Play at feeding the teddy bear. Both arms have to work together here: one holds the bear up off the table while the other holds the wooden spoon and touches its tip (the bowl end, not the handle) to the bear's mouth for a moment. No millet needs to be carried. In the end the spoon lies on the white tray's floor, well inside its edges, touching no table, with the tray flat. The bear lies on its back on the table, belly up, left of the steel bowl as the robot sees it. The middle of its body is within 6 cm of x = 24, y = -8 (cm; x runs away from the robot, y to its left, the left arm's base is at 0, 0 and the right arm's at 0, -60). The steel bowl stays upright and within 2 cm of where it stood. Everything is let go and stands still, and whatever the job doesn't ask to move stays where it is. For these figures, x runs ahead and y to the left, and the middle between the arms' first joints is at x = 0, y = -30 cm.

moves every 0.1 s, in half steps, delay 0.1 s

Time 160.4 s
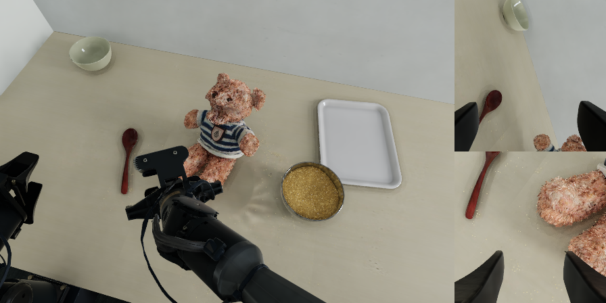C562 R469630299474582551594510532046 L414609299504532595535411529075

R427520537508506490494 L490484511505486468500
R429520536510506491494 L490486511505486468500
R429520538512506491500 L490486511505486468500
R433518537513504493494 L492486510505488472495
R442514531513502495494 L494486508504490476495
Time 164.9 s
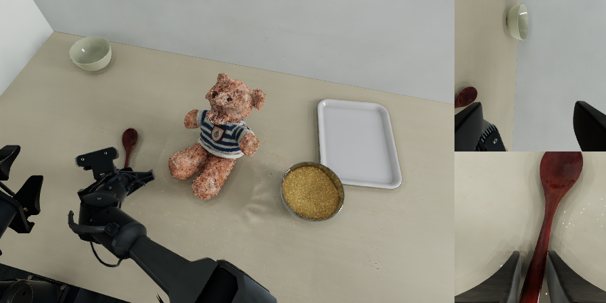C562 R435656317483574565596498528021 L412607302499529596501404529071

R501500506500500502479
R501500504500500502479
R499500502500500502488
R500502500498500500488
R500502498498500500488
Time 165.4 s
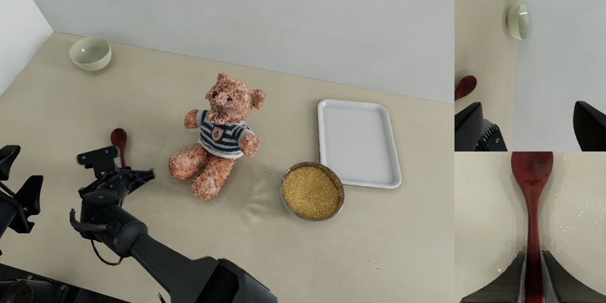C562 R435656318482573565596498528012 L412607302499529596501404529071

hold
hold
hold
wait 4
R503478495
R503456489
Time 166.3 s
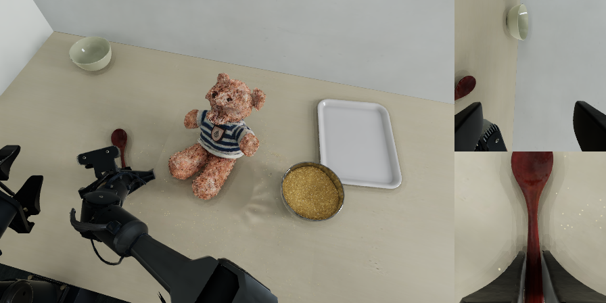C562 R435656318482574565596499528012 L412607302499529596501404529071

R510432483496498499490
R518414479493496498490
R519426479495498497490
R539438482493494498490 L510504508500506500500
R560450485489490498490 L522506515500512500500
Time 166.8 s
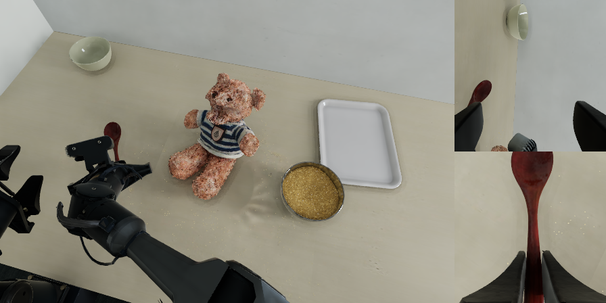C562 R437642315480576562595501530012 L412607302499530596501404530071

R571452489488486501490 L530508520500516500500
R573446494493484504490 L541514523498520499500
R571444495496484507490 L548522527494522499500
R568444492498484509490 L553526530492524500500
R546460493499488506490 L538520520494516501500
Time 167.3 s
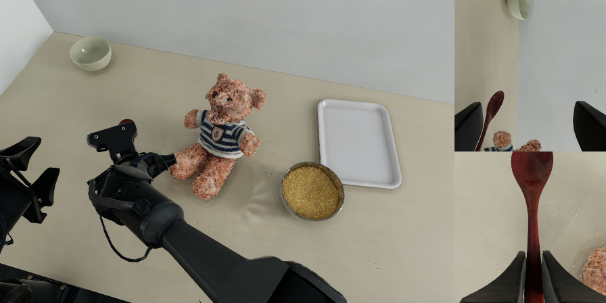C562 R453632313473579554592505538012 L420610307512533594505405532071

R546462493501488506490 L541516523498518500500
R553460491503488505490 L550516529502522501500
R568454492505486505490 L562516534504528501500
R549462496505490505490 L549508523506522501500
R551462498505492505490 L550508521504522501500
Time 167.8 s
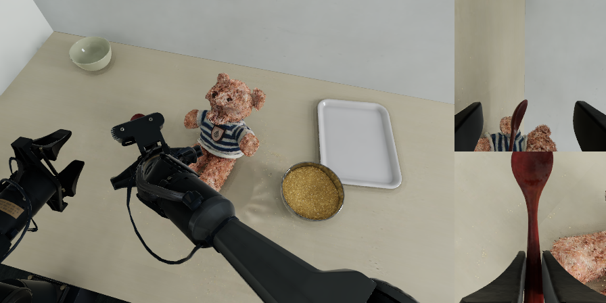C562 R465624312467578553589508545012 L429613313524534591509406532071

R557464496507492504490 L552512526504522501500
R571460495507492504490 L559516531504526499500
R551468498507494502490 L546506522506520499500
R553468499507494502490 L551506523504522499500
R562468499508494500490 L556512527500524500500
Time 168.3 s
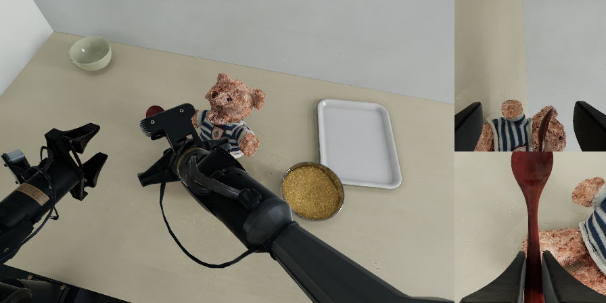C562 R476617312463575554587508549012 L437617319534534588513406531071

R576464500508494500490 L568516535500530500500
R554472501506496501490 L555510522500524502500
R554474501506496501490 L554512520500524502500
R563476503506496499490 L559516523500528500500
R579474503507496496490 L567520531500530500500
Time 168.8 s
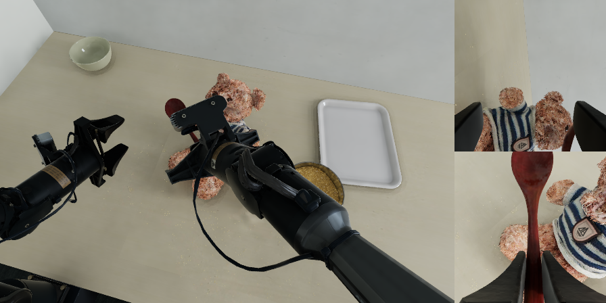C562 R489612312461574556585506552012 L448621327547535581518406530071

R556480503506496499490 L552512520500524500500
R558484500503496497490 L550512519500522500500
R566486500503494497490 L555516522498524500500
R581484501503494495490 L564518525498528500500
R557488498 L549512515500522500500
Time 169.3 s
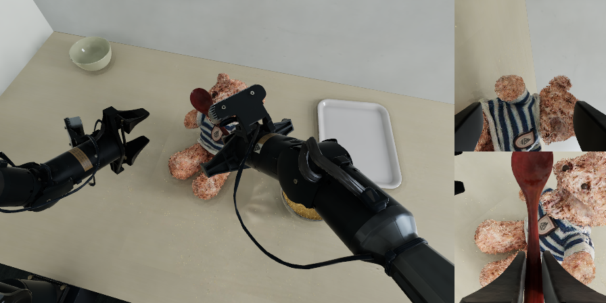C562 R504607315461571558585502553012 L458625334559536572522407528071

R550490496 L537508507500518500500
R549492496500494500490 L530506503500514500500
R552492495500494500490 L528506504500512500500
R544492495500492500490 L525504500500512500500
R535494493498494500490 L522504499500510500500
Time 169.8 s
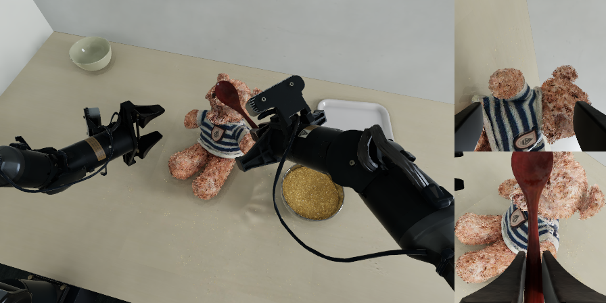C562 R515604316460570559583501555012 L463627337565536567524407526071

R518498491 L517502496500508500500
R515498492498496500490 L513500495
R513496493500496502490 L509498494
R515496494 L508498492
R515496492 L508500492
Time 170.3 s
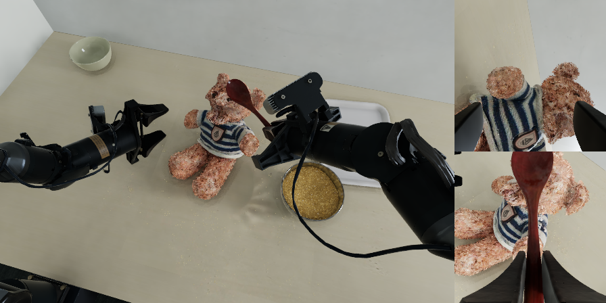C562 R520603317459570559582501557012 L464627337566536566524407526071

R512498491499496502490 L506500492
R512498491 L506500492
R510500491 L505500495
R504500491 L503498497
R500500490 L500500498
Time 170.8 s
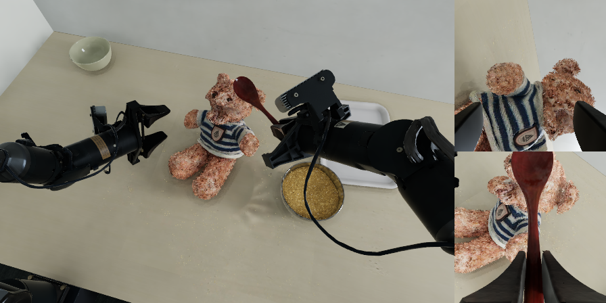C562 R523603317458569559582501557012 L465627336567536565525407525071

R496500491
R496500491
R496500491
R496500491
R496502493
R499502494
R499502496
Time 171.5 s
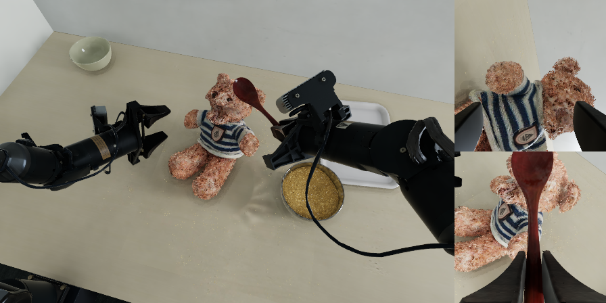C562 R522603316457570558581502558012 L466627336567536565525407525071

hold
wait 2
L510518508
L521536518498502500500
L534554529
L541556539500502502500
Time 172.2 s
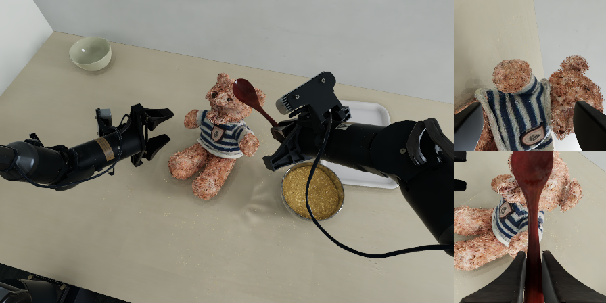C562 R522603316457570558581502558012 L468633337568537563526407527071

L536546538
L536532538
L534520537
L531514534
L524512529
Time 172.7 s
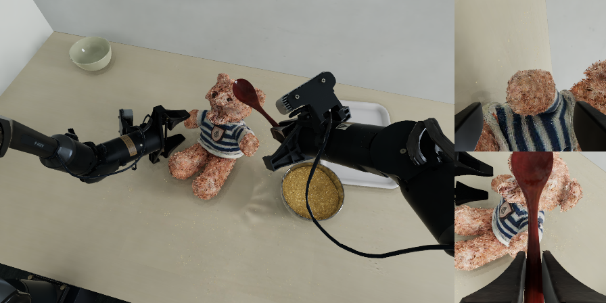C562 R522603316457570557581502558012 L475640343569537562526407526071

L518514524
L515514521
L515512519
L514512517
L513512518
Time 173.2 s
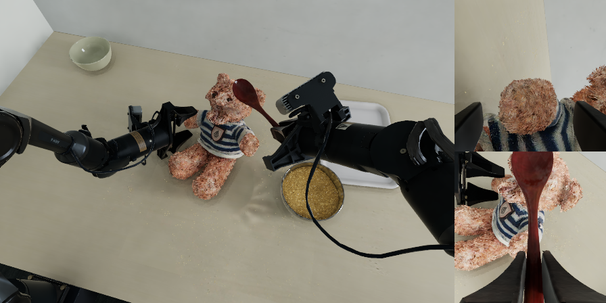C562 R522603316457570557581502558012 L479641347569536562526407526071

L513512518
L510510514
L507508511499498502481
L504508507499498502481
L502506508499498502491
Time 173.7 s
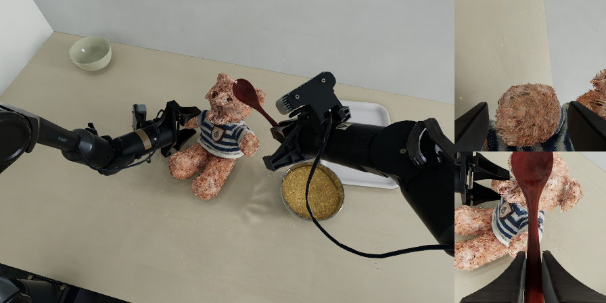C562 R522603316457570557581502558012 L480642348569536562526407525053

L502506508
L502506508
L501504506
L500504502500498500460
L500502502500500500460
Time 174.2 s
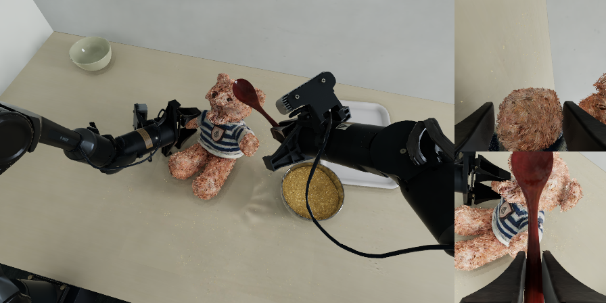C562 R522603316457570557581502558012 L480642349568537563526407526045

L500504498499500502460
L500504498500500502460
L500504498500502500460
L500502498500502500460
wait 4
L500482500500496502490
L500464500500490502490
L496446501502478501490
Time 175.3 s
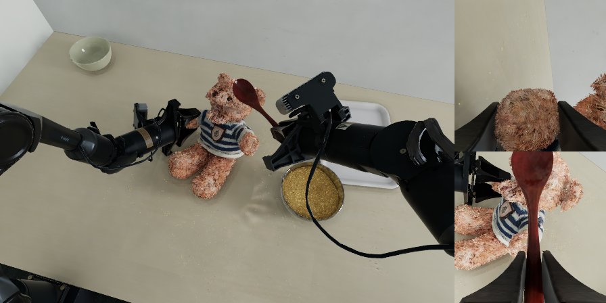C562 R522603316457570557581502558012 L480642349567538563527408527042

L493426506504468499490
L493422512505460497490
L492428516507456494490
L490438517506454492490
L486444518504452493490
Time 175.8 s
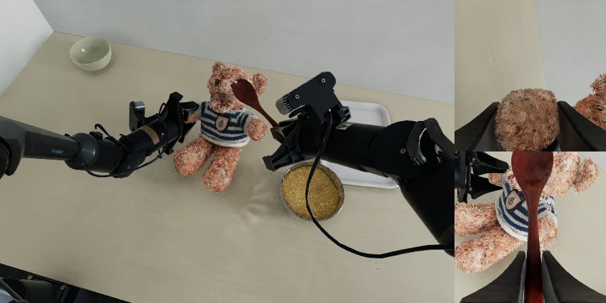C562 R522603316457570557581502558012 L479635350548541577524409533042

L486442518506452490490
L488436519508452490490
L491432521508452490490
L490432519508452492490
L490436517508458492490
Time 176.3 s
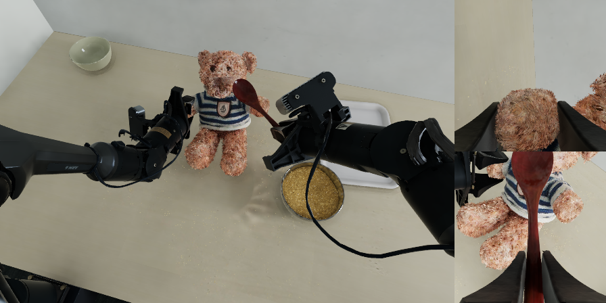C562 R522603316457570557581502558012 L477631352522542588514409540042

L489442515508462492490
L491450513509476494490
L494460508509486494490
L497470505509492494490
L501470506509496494490
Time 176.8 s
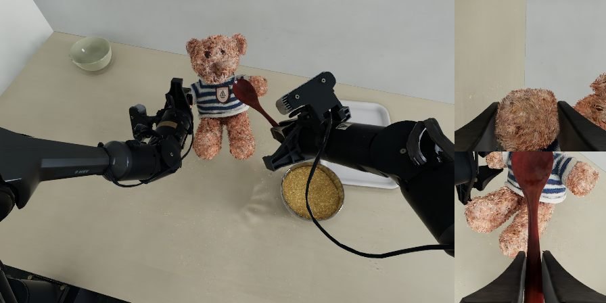C562 R522603316457570557581502558012 L476627353509541591508409540042

L501470506509496494490
L501472506507496494490
L501474504507496494490
L500478502505498495490
L500484502
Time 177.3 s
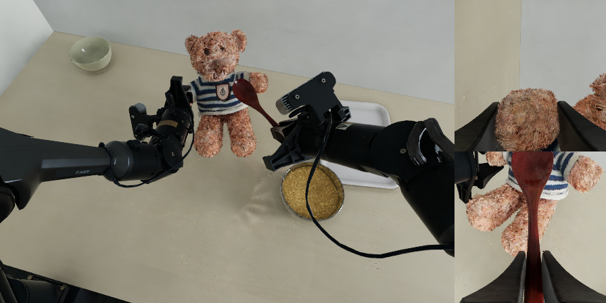C562 R522603316457570557581502558012 L476625354508538592507408538042

L500488502
L500492500
L500496500
hold
hold
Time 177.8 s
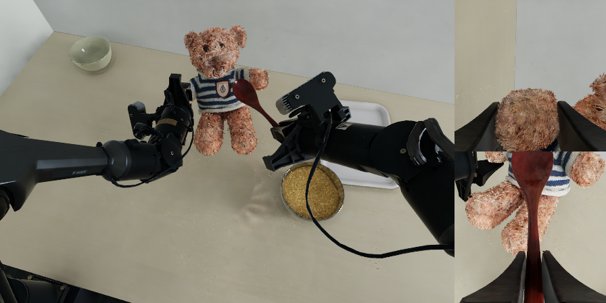C562 R522603316457570557581502558012 L476624354509537592505407537042

hold
R491506515
R482512527
R473518542
R467520551502504500490
R468516555504506499490
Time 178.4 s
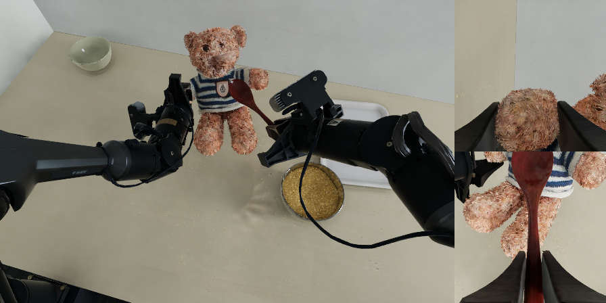C562 R519606320457570556581503558012 L476624354509537592505407537042

R470514553504506499490
R481508540
R483504533
R485502532
R488500528
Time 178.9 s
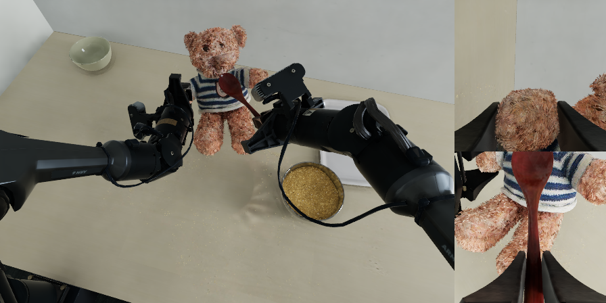C562 R515609327458570557582503557012 L476624354509537592505407537042

R488500526
R487500524
R487500524
R487500524
R487500524
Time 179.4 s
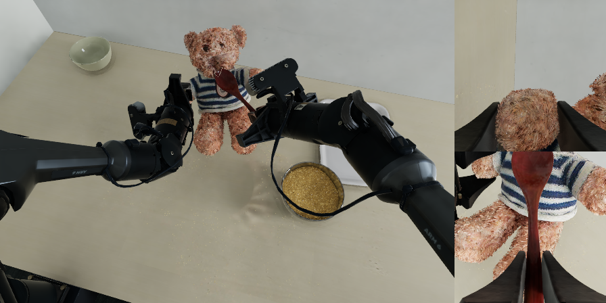C562 R513609329458570558582503557012 L476624354509537592505407537042

R488502526
R491504521
R493506514
R496508509
R496508507
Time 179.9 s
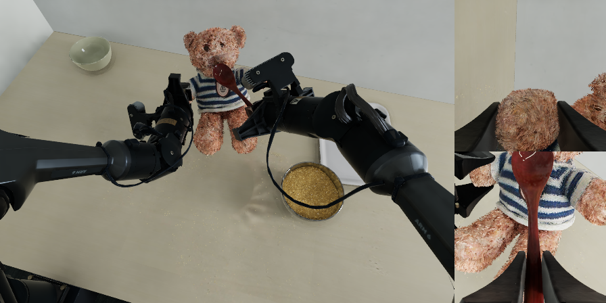C562 R512609332458570558583502556012 L476624354509537592505407537042

R496508507
R496508507
R497506505
R499506502
R498504500
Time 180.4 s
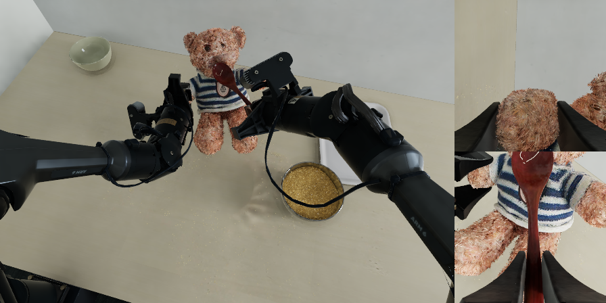C562 R511609333459569559583501556012 L476624354508537592505407537041

hold
L502500500500500500460
L500500500500500500462
L500500500500500500462
R512492483 L500500500500500500462
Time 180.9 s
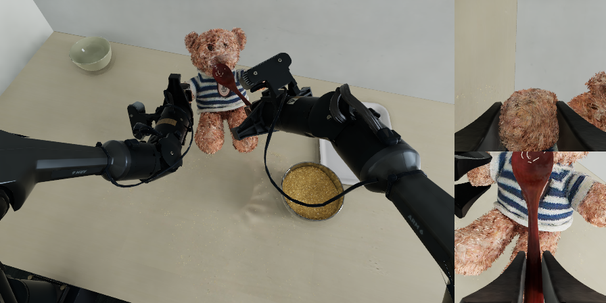C562 R511610333459570559583501556012 L476624354509537592505407537039

R524486465498500499490
R542480446497502497490
R559476438497506497490
R549480457500506498490
R558500477499516496490
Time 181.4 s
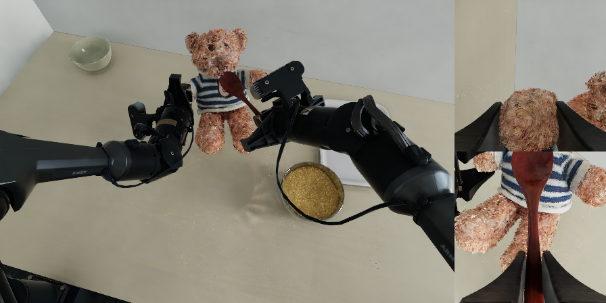C562 R517607324461572558584501555012 L476624354509537592505407537039

R570518493499524494490
R581526501499528494490
R587526510501532494490 L487502491496502499490
R586526516503534495490 L477504481491504498490
R587530518503536497490 L471510472489506497490
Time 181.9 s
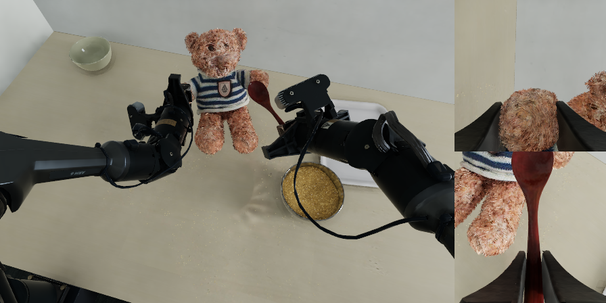C562 R531614324474575561591498541012 L475623352510538592505407538039

R589534519503536497490 L459518461482508494490
R589540519501536498490 L449522451476510494490
R591542519501534498490 L445522443471512493490
R567528512503526497490 L461520458478508493490
R567528512504524499490 L461520458478508493490
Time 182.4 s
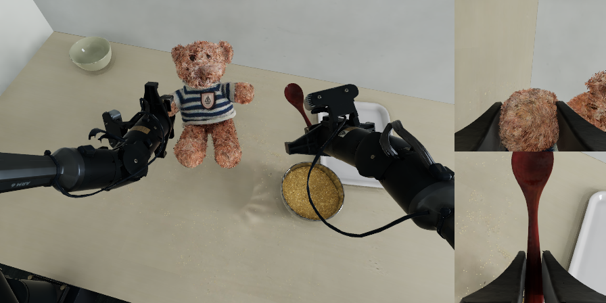C562 R546622327490576565598496521012 L465624344517549586503413549039

R571530513504526499490 L456520453476508494490
R584538516504530501490 L449522443469510493490
R564528511504524501490 L460522456476506496490
R566526510504522501490 L462524456474506496490
R571530513506524501490 L457522451472504496490
